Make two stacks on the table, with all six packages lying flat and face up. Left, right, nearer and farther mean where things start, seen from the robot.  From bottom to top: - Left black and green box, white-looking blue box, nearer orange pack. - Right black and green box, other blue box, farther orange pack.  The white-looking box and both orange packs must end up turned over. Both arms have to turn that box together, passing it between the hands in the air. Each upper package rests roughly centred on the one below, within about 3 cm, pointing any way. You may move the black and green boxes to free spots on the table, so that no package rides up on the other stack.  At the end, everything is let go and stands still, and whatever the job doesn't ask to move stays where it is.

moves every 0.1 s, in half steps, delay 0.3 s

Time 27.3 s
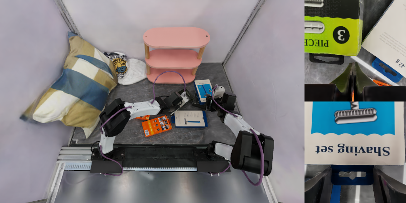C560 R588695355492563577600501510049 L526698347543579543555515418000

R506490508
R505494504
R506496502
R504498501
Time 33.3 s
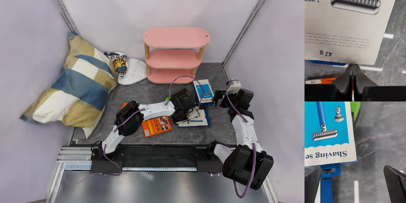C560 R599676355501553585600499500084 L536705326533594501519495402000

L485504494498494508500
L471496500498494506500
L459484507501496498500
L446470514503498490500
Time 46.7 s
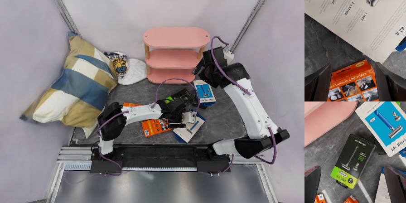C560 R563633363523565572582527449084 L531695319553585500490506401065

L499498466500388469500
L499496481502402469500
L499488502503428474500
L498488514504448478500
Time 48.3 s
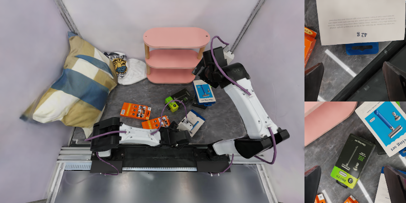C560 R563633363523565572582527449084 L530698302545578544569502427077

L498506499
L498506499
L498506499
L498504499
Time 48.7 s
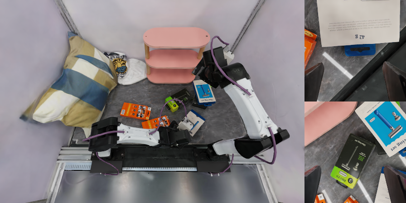C560 R563633363523565572582527449084 L530696302547577544569500427077

L498504499
L498504499
L498504499
L498504499
L498504499
L498504499
L498504499
L499504498
L498504499
R490506491498496499483 L500508494499498502500
R482514483494490498483 L501512488499496502500
R459532455485478496487 L505528483501494502500
R434550430475468493500 L507546481501490502500
R412572399466456488500 L507560490501490502500
R405582378460450487500 L510566501502490501500
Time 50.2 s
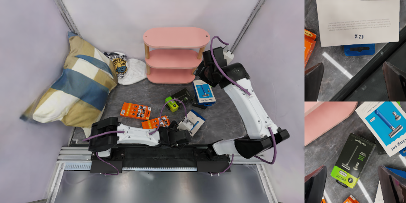C560 R562633363522566572583526450068 L530696301547577544569500427077

R418578384462454487500 L515550514503490497488
R434568394464460488500 L522534519504492495488
R463548425475476491500 L526520526504492493490
R480536447481486493500 L529510529504494493500
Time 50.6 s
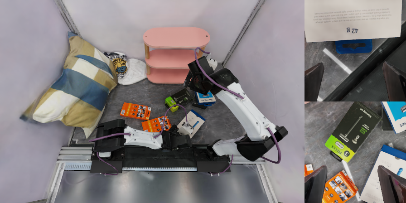C560 R547642350510575565593516468068 L530704298543579544569502428075

R497528468487494496500 L529512529504494495500
R504522478490498497500 L529512531504494495500
R506520485493500496500 L528510526504496495500
R508518486493500496500 L527510522504496493500
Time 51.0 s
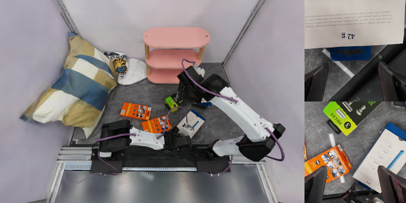C560 R539647341503581558598510481068 L532708299543579544570502428065

R508516488495500496500 L522512519504496495460
R508516488495500496500 L518512517503496497460
R505512489 L514514516502496499460
R505506491 L510514517502496499460
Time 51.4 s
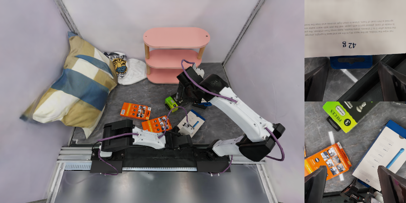C560 R538648340503582557598510481068 L534709300544578545570501429059

R502498494 L510512517502496499460
R501498496 L510508517502496499460
R499496498 L506494514
R500496500 L501480511
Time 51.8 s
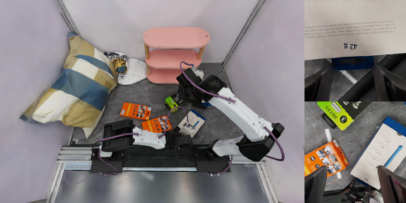C560 R539650339505584555598507481068 L534709300545577545570501428051

L498452508
L496426505
L496402505494492490490
L496380505491488475490
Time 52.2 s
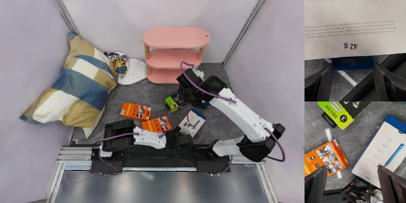C560 R539650338504583555598508481068 L535709301545577545570501429050

L497376510481478449490
L501378511472470428490
L496400513465464411490
L506414516457464401490
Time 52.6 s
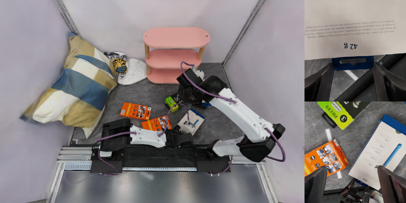C560 R539650338504583555598508481068 L534703301544578544572499431050

L517404521454466390490
L530382527452468381490
L528362541454468375490
L521352552454470373490
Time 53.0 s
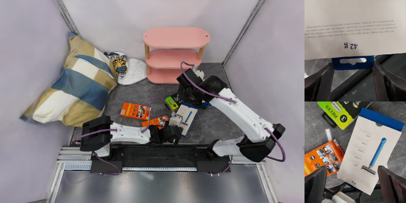C560 R539650338504583555598508481068 L528697304558569542578467446050

L526356563458474376490
L532358571462478377490
L544374566472484392490
L547396555482490408490
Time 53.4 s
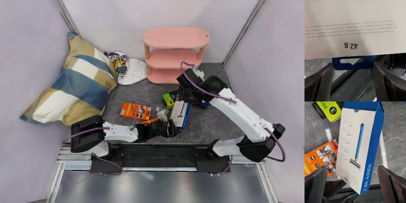C560 R539650338504583555598508481068 L528689310578546542559425472050

L539404525493498429490
L528410510498502448490
L520414502501504461490
L517420499505504468490
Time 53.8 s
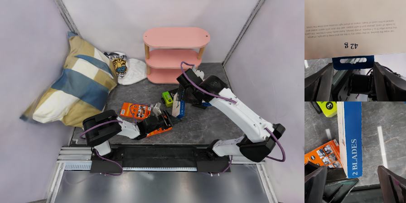C560 R539650338504583555598508481068 L532683322585521549528404491050

L515426500508504473490
L515430500509504475490
L513434499508504477490
L513438499508504479490
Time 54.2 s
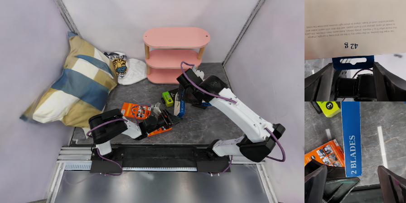C560 R539650338504583555598508481068 L534681323586514549519402496050

L509452498506504485490
L502468499505502491490
L501482498
L498488499
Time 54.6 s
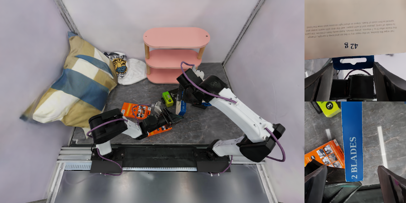C560 R539650338504583555598508481068 L536676323587507548512401494050

L498490499
L498492499
L498494499
hold
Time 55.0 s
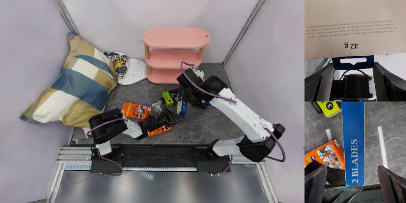C560 R539650338504583555598508481068 L536674323588504548509401492050

L498506499
L498508499
L498508499
L498508499
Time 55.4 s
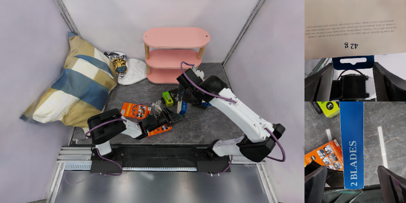C560 R539650338504583555598508481068 L536672323588503548508401492050

L498508499
L500506500
L498506501
L500508500
L500506500
L500506500
L500506500
R501506504 L500506500
R501514511498500499500 L500506500
R501534525494500500500 L500506500
R504552537492498498500 L500504500
R504572553488498497500
R502584561488494497500
R496574557490494499460
R494560550493492502460
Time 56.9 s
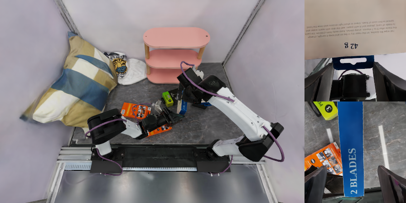C560 R540654341504584553598508480068 L536672323588504548508401492050

R492534535497492503460
R497520524500494500468
R500514516501498498470 L502492494
R503510513501498498471 L502490492504504495490
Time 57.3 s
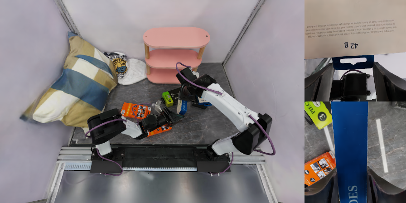C560 R540665348504588548598506480031 L536673323587505548510401493050

R503510513501500498471 L502490492504504495490
R503510513 L502490492504504495490
R503510513 L502490492504504495490
R503510513 L502490492504504495490
R504508509 L498490485504504495526
R504508507 L497488474504504495526
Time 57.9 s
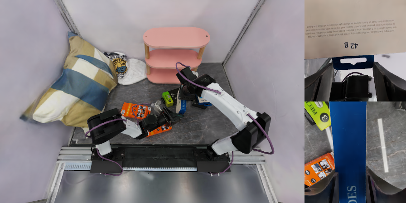C560 R540666349502588547598507482029 L535674324587506550511401493050

R505502512503498488490 L494488446504506495525
R502492515505494483490 L487504426498506501500
R497480534510482463490 L477510398495512505509
R490468549512474449490 L465516388493514509509
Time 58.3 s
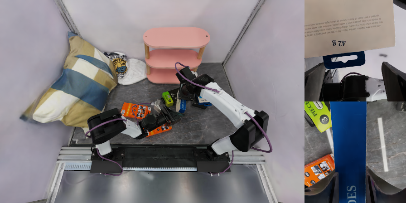C560 R540668351503589546598507482029 L535672323587502549508401490075

R483462568516462430490 L454532375492520514507
R486464571515454415490 L449544363492524521500
R498480572514452404490 L449548361492528523500
R504486574514452398490 L452550368494528523500
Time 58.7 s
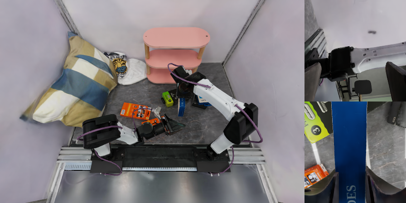C560 R539670357514587548599490490029 L533666304593494536499401486084

R507496572515454400490 L463560402494518528500
R500498575520454406490 L473572432496510530500
R495506561519462426490 L485578473495500532500
R497518547516472442490 L491582502497492534500
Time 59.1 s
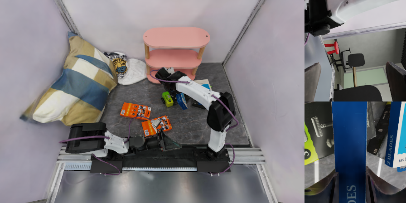C560 R536675369536575556585450513029 L526662279598490515492401487084

R497520526510482463490 L496580515497490534500
R494522513508490479490 L495578517497488532500
R491514504503494490490 L496578515497490532500
R488510497 L496578515497490532500
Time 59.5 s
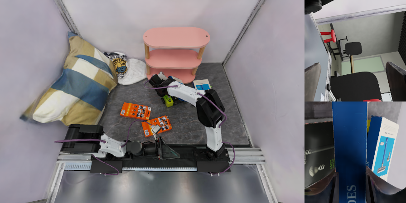C560 R537680378547556568559422523029 L524662271599490509491401487084

R488506492 L496574513497492532500
R488506490 L499564510496494528500
R489506489 L499550504498496522500
R489506489 L499538502498498516500
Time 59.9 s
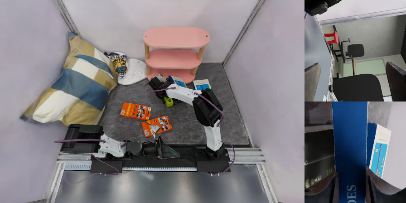C560 R537682381550550571552417521029 L523664273599493511495401487084

R489504489 L500528500499500512500
R489504489 L501518498498502508500
R491504489 L501510496
R492504492 L501502496
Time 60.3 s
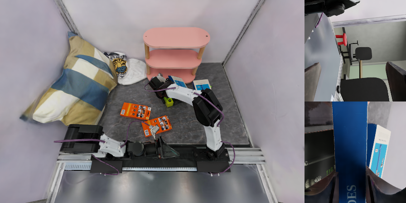C560 R537682381550550571552417521029 L523669274599502514503401488084

R496504493
R499504496 L501496498
R499504496 L501496498
R499504496 L501496498
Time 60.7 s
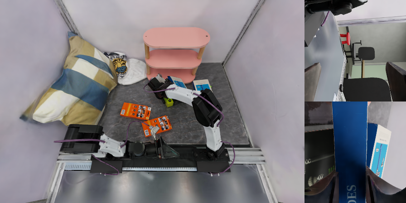C560 R536682380549550572552417522029 L523672274599505514507401489084

R501502498 L501496498
L501496498
L501496498
L501496498
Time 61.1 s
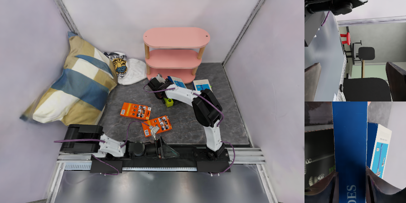C560 R536682380549550571552417521029 L523672274599505514507401489084

L501496498
L501496498
hold
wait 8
R497500497501498502490
